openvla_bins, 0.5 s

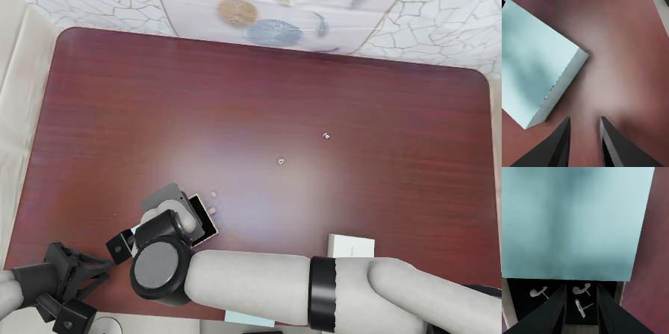R -132 99 542, -4 18 98, -52 -84 13, 23. L -264 186 500, 49 12 86, -40 91 10, 23. Camera 590, 4 -18 -98

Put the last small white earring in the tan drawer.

148 112 105 128 128 128 67 128 128 128 128 128 128 68
